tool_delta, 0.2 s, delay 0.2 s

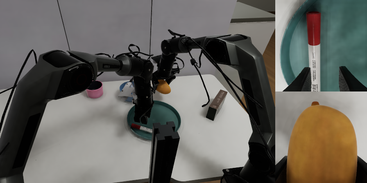R 110 496 697, -8 98 19, 90 -1 44, 61. L 30 501 485, 9 100 -1, 34 -2 94, 28. Camera 563, 0 61 79, 100 0 0

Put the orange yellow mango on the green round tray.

R477491496499499506459 L549546475492489479501
